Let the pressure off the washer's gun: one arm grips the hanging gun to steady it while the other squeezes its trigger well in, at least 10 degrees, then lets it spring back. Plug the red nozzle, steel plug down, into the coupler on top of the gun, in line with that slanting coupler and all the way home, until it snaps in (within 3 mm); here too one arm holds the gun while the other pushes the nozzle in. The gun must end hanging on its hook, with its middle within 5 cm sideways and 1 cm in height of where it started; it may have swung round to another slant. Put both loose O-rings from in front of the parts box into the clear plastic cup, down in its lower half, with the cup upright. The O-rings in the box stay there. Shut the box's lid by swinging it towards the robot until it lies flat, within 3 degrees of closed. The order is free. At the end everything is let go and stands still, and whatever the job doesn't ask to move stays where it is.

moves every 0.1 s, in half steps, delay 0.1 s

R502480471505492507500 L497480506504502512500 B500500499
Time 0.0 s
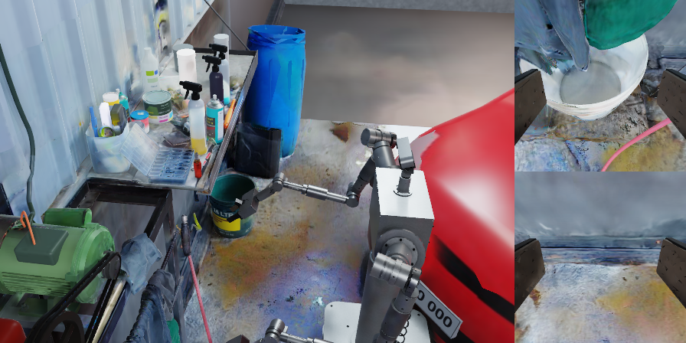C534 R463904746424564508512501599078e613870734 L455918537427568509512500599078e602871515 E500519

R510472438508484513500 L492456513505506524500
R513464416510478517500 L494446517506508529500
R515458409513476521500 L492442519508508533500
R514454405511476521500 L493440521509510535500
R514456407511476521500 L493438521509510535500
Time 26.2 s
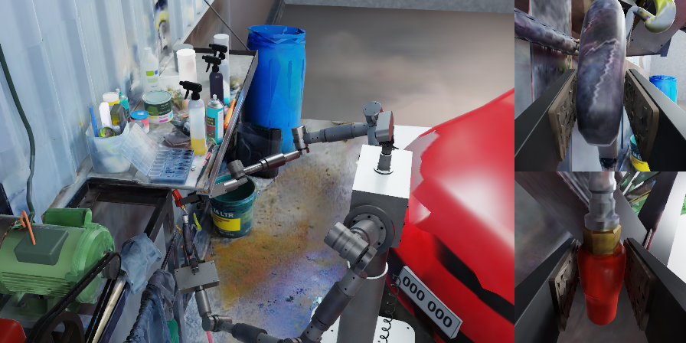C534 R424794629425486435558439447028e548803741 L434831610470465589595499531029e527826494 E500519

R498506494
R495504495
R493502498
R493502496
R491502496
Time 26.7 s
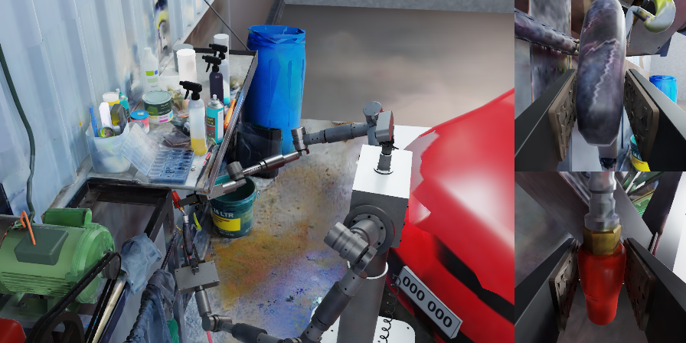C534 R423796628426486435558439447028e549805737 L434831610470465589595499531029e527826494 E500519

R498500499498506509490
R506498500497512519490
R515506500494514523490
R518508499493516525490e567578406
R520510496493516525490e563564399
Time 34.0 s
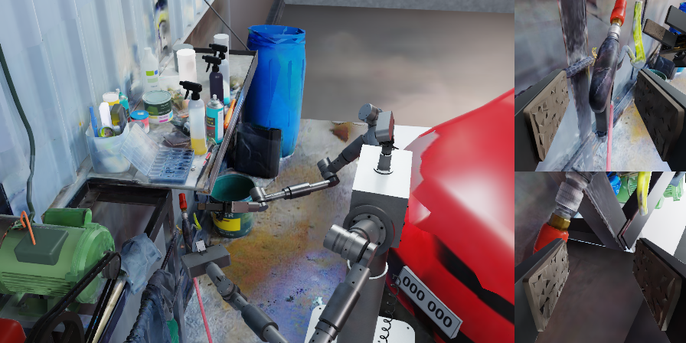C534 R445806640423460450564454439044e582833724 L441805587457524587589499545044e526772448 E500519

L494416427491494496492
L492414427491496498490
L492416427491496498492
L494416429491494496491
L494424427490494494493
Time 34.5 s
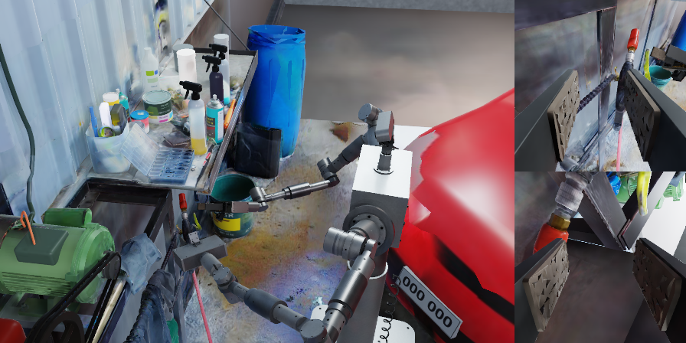C534 R445806640423460450564454439044e582833724 L439781568453531583587500549026e536738441 E500519

L494422427491494496490
L494428427493494496492
L488434422492496494492
L481436418490496494493
L472438416493496498494
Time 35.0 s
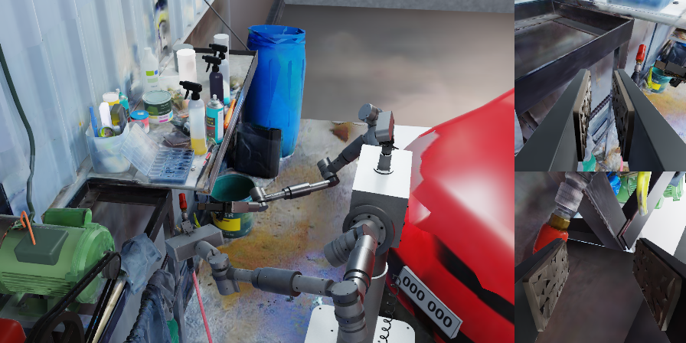C534 R445806640423460450564454439044e582833724 L437759550452538579585500552012e549713443 E500519

L468434416496496499500
L463432421
L459436420
L463442427500500500494
L468448438500500500494
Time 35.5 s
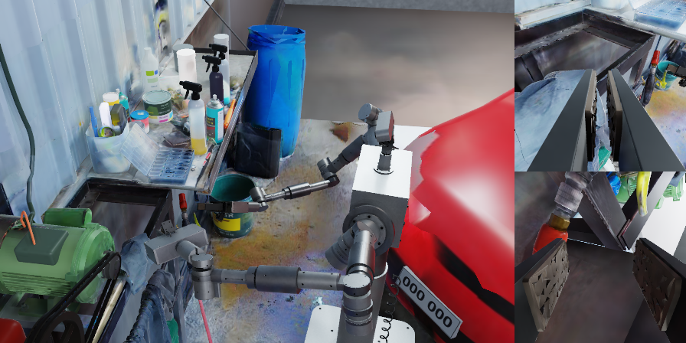C534 R445806640423460450564454439044e582833724 L428743530450539577584500554003e553709444 E500519

L482472468
L496492493
hold
hold
hold
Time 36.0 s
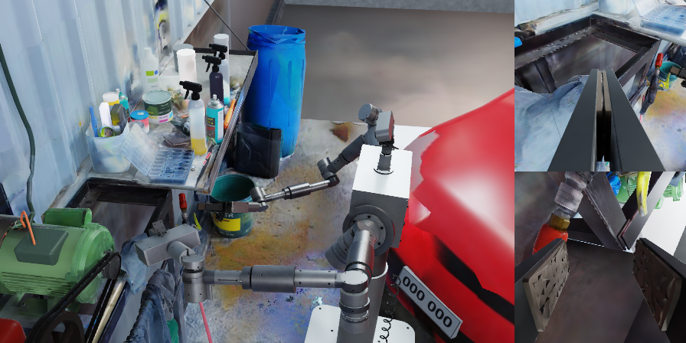C534 R445806640423460450564454439044e582833725 L425738523450539577584500554000e550708445 E500519

hold
B504498495
B508496489
B512493485
B515492482
B516491480
B516491480
B516491479
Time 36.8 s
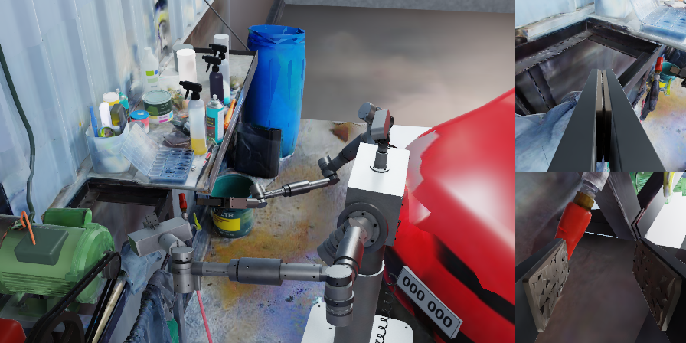C534 R442806650422460453562454436044e582833729 L418738534453539579586500551000e541708451 E500519

B516491479
B516491479
B516491479
B516491480
B516491480
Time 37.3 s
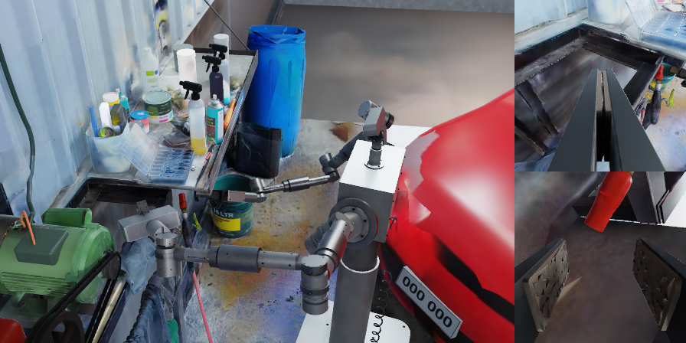C534 R440806663419460457559454433044e584833735 L410738549457539581589500546000e529708459 E500519

B516491480
B516491480
B516491480
B516491479
B516491479
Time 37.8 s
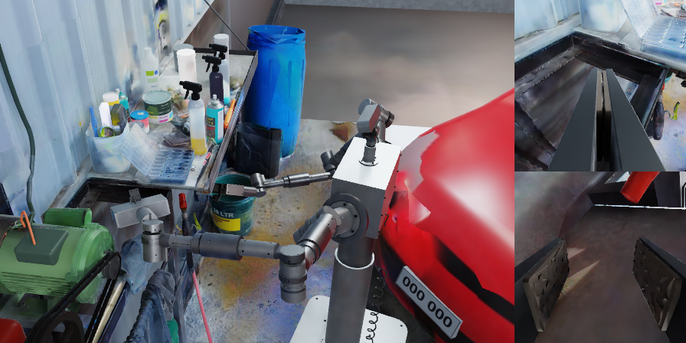C534 R438806675417460461555454431044e585833740 L402738563461539583591500542000e517708467 E500519

B516491479
B516491479
B516491480
B516491480
B516491480
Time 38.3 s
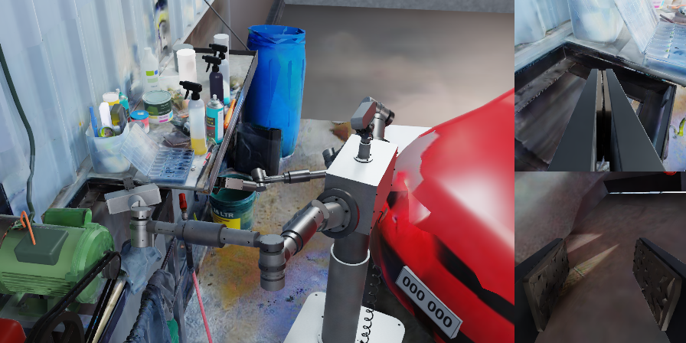C534 R437806688415460465552454428044e587833746 L396738578465539585593500538000e506708477 E500519

B516491480
B516491479
B516491479
B516491479
B516491480
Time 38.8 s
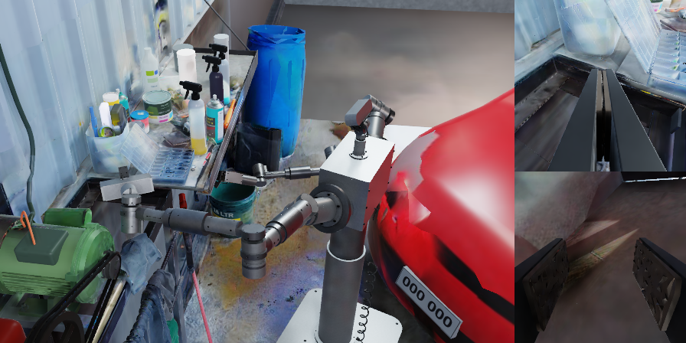C534 R436806701414460469548454425044e589833751 L390738593470539587594500533000e495708486 E500519

B516491480
B516491480
B516491480
B512494485
B508496490
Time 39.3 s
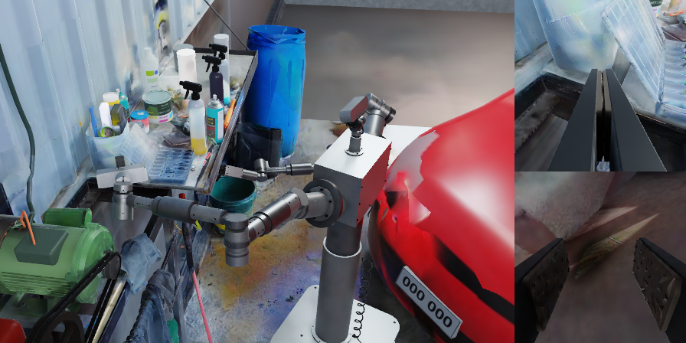C534 R436806714412460473545454423044e591833756 L385738607474539588596500529000e486708495 E500519

B504499495
hold
hold
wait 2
L484512512503498501500
L471524526506494501500
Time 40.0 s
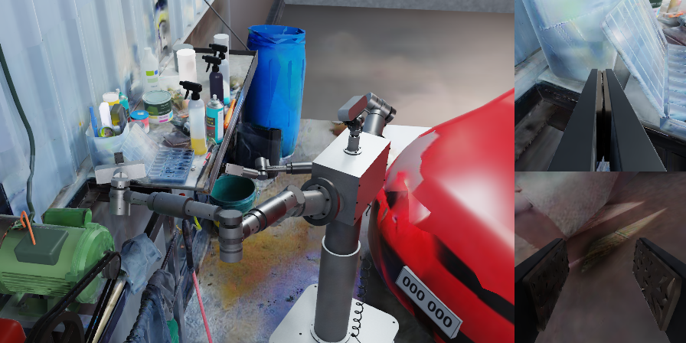C534 R436806716412460474544454423044e592833757 L383739611474539589596500528000e482707499 E500519

L479524537506494501500
L487520544503494501500
L499512550
L509504551
L531478534
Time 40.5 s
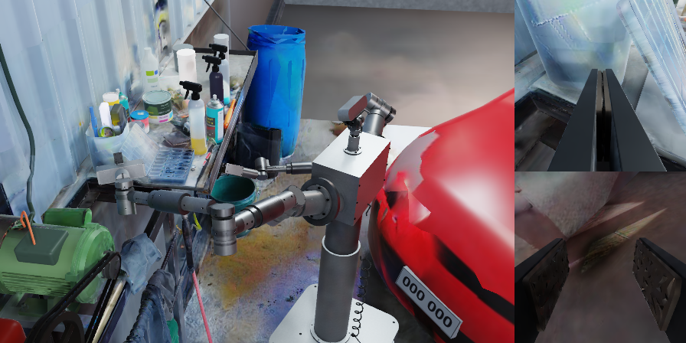C534 R436806716412460474544454423044e592833757 L380744621470536588595500533000e478706502 E500519

L550454515
L553452502
L552466495
L548476493
L550480492
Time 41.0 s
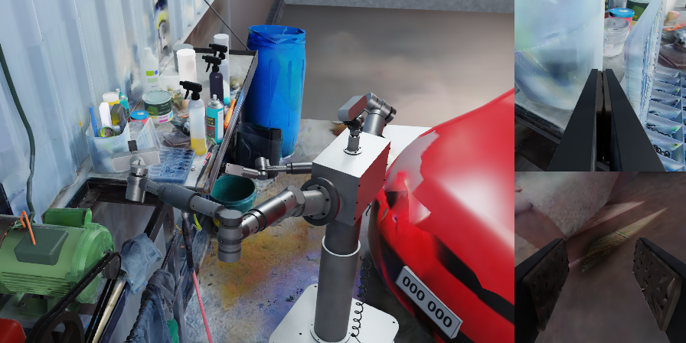C534 R436806716412460474544454423044e592833757 L394734625471536588595500532000e484709497 E500519

L548490493
L551498494
L553504494
L552506493e530534473
L548514493e526538474
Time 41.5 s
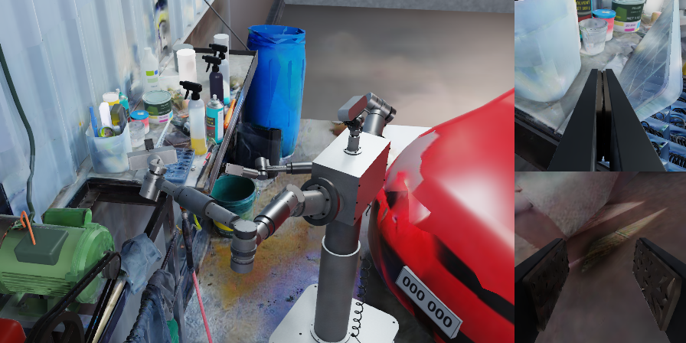C534 R436806716412460474544454423044e592833757 L406734624470537588595499532000e492712491 E500519

L549516495
L547522496
L543528494
L542532495
L537534495e525532484
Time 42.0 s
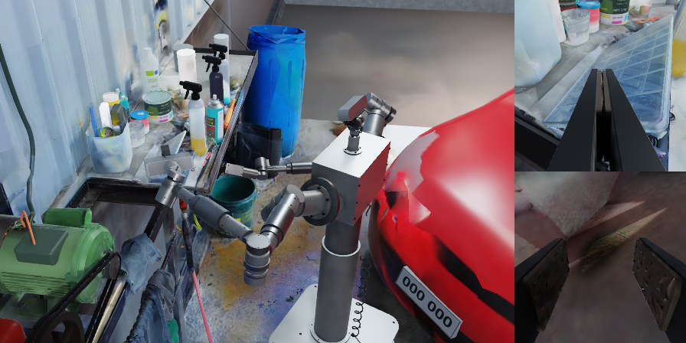C534 R436806716412460474544454423044e592833757 L420740623470536588595500532000e501720486 E500519

L537538495e525534484
L538534497
L519534497
L502534499
L500528500
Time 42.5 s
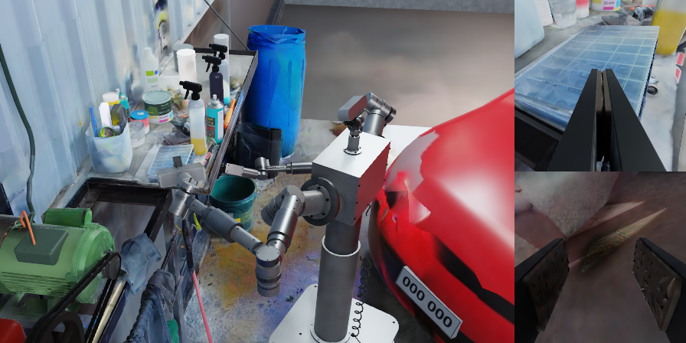C534 R436806716412460474544454423044e592833757 L426751622470537588595500532000e506726483 E500519

L500524500
L500516500
L500508500
L500486500
L500464500
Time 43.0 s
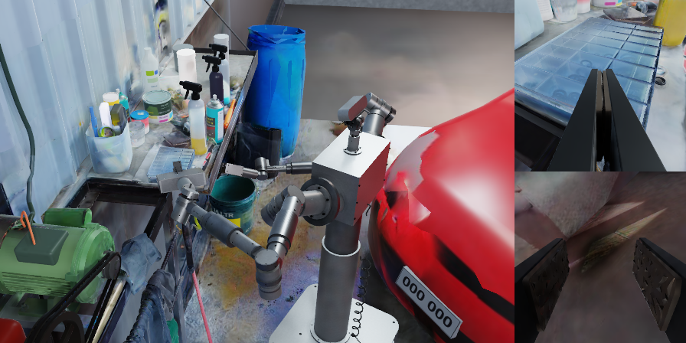C534 R436806716412460474544454423044e592833757 L427753622470536588595500532000e506728482 E500519

L500466500498504508500
L502476499495508515500
L503474498492510521500
L503468498491512527500
L503466498491514527500
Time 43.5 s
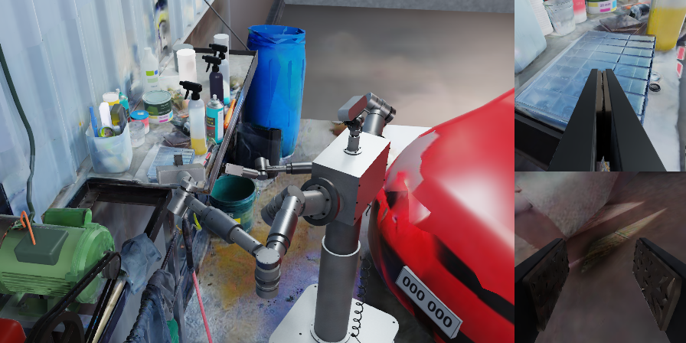C534 R436806716412460474544454423044e592833757 L427745621471536589596515525000e505727483 E500519

L503464498491514527500
L504464500491512527500
L504464500491512527500
L503466498491514527500
L503466498491514527500
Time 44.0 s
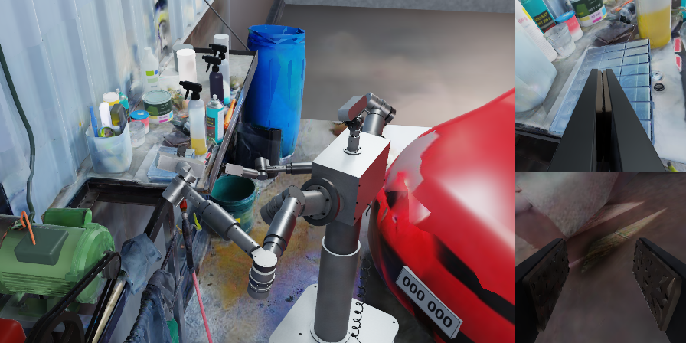C534 R436806716412460474544454423044e592833757 L428737621473537589592538512000e503729482 E500519

L504470500493510523500
L503476501495508518500e481516500
L502486499496506509500e484514501
L501492502
L500500500
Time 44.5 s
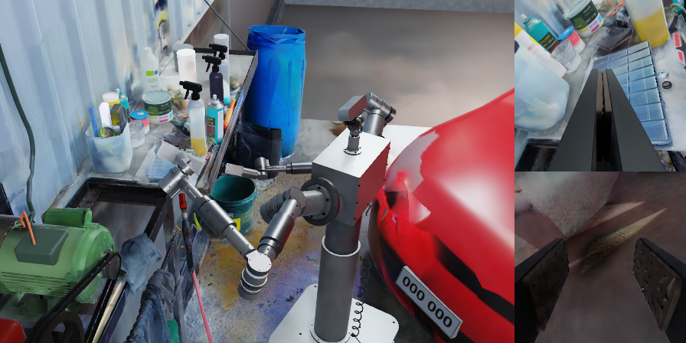C534 R436806716412460474544454423044e592833757 L429731620474537589585553503000e499731483 E500519

hold
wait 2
L499504503497502502500e497492502
L498516508485508507500e480474510
L496530517473518513500e462452522
L495542522460526519500e445432537
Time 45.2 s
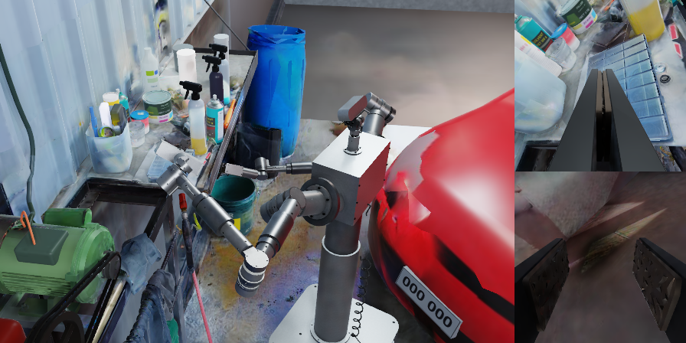C534 R436806716412460474544454423044e592833757 L428735622478545586581557491000e494725487 E500519

L496548524450534522500e433414555
L496550524444542524500e427402572
L500550522440548524500e427398589
L498540520440552524500e430398606
L504532517439556520500e439402620
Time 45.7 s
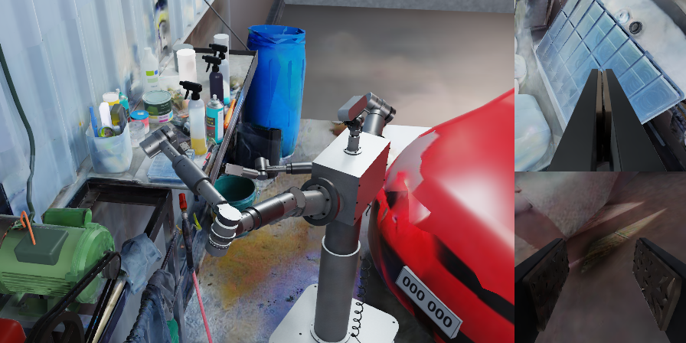C534 R436806716412460474544454423044e592833757 L427747627493581558552553433000e478702506 E500519

L507526519440556517500e446408631
L510518520442554513500e459420637
L516496521449552513500e474432630
L517496520455546507500e484448620
L516496518464536504500e492460602
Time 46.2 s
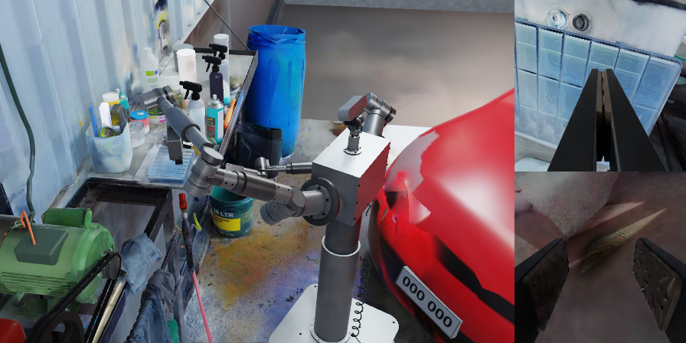C534 R436806716412460474544454423044e592833757 L429750631500599517508517402000e467684535 E500519

L515496516473526503500e496474576
L510496508484514501500e499486546
L505498504496506500500e499494517
hold
hold
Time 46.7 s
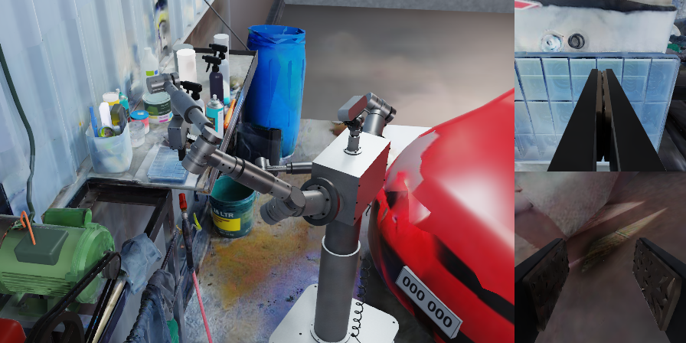C534 R436806716412460474544454423044e592833757 L432749634500600500491500400000e466678550 E500519

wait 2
L515506509498500501514
L530512517498500501512
L536514520500500500516
L537516521500500500511e519484514
L530526517499502498511e519484514
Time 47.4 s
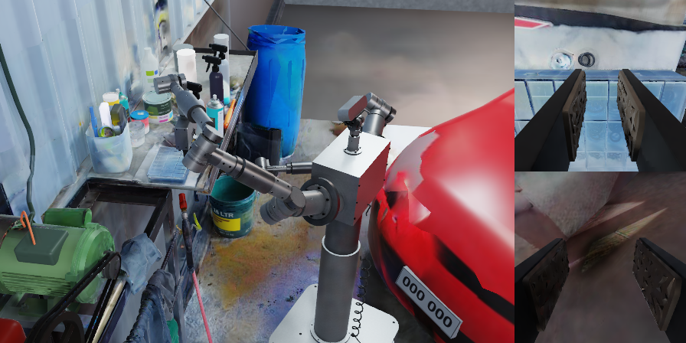C534 R436806716412460474544454423044e592833757 L439753638500600500492500400024e467677551 E500519

L522532512500502500508
L510538505500500500505
L503542501
L497534499
L493528500
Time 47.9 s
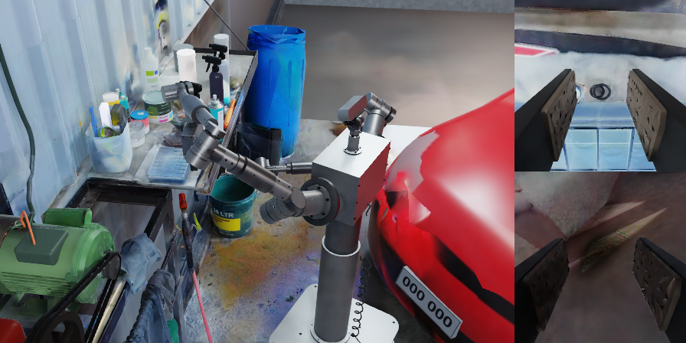C534 R436806716412460474544454423044e592833757 L442761640500600500490500400034e468676553 E500519

L493522500500500500495
L494516499500500500495
L496510500500500500495
L498504501
L500502500500500500479
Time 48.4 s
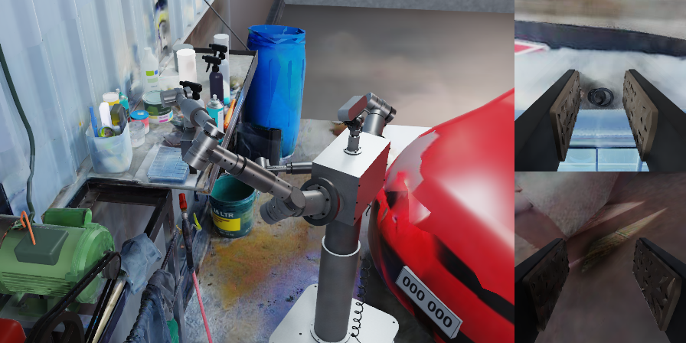C534 R436806716412460474544454423044e592833757 L441765640500600500491500400028e467677554 E500519

L497502499500498500480
L499500498498500501494
L500502500498500501495
L500498500500500500495
L500498500500500500495
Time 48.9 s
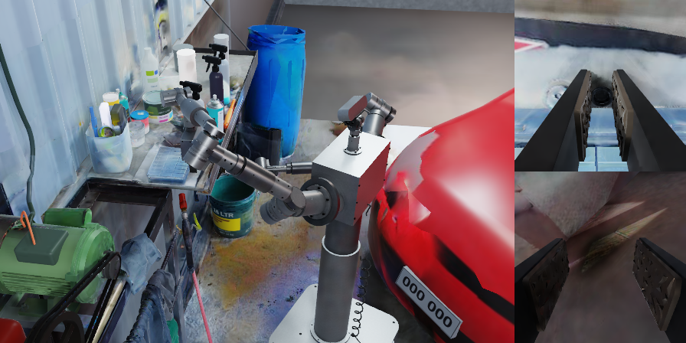C534 R436806716412460474544454423044e592833757 L440765640500600500491500400013e467677554 E500519

L504492500
L511486498
L509464499
L504444500
L487432501
L471428499
